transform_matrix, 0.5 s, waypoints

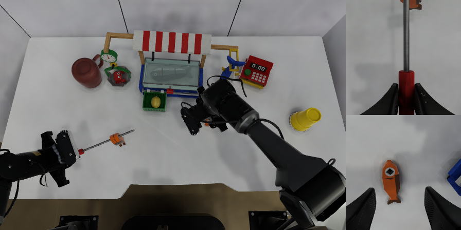R 350 -120 81, 13 -7 -99, 89 45 8, 52. L 222 283 117, 28 -24 -93, -91 -37 -18, 16. Camera 127 2 757, 31 -1 -95, -2 -100 0
right matrix: -0.442 0.888 0.126 0.350 0.888 0.453 -0.074 -0.120 -0.123 0.079 -0.989 0.081; gripper: 0.052
left matrix: 0.297 -0.913 0.279 0.222 -0.898 -0.367 -0.244 0.283 0.326 -0.178 -0.929 0.117; gripper: 0.016

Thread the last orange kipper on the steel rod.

right matrix: -0.448 0.885 0.126 0.352 0.865 0.465 -0.191 -0.144 -0.228 0.024 -0.973 0.062
left gripper: 0.000
